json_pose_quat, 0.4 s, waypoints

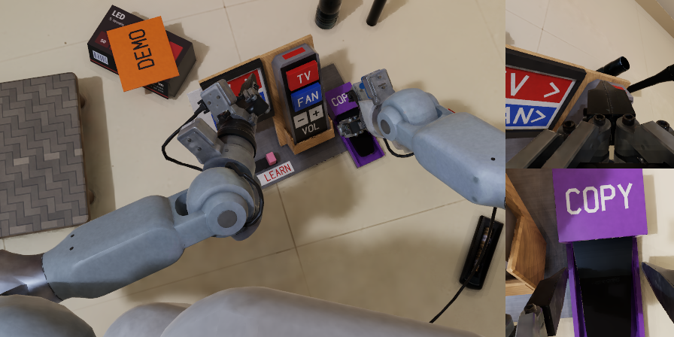R 541 -100 36, 26 19 -95, 58 -81 0, 66. L 485 121 303, 87 2 -50, 38 -67 64, 0. Camera 101 41 1190, 24 5 -97, 20 -98 0
{"right": {"position": [0.541, -0.100, 0.036], "rotation": [0.050, -0.939, -0.303, -0.155], "gripper": 0.066}, "left": {"position": [0.485, 0.121, 0.303], "rotation": [0.194, 0.788, 0.356, 0.463], "gripper": 0.000}}

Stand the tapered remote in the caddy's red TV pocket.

{"right": {"position": [0.540, -0.100, 0.032], "rotation": [0.050, -0.939, -0.302, -0.155], "gripper": 0.014}}
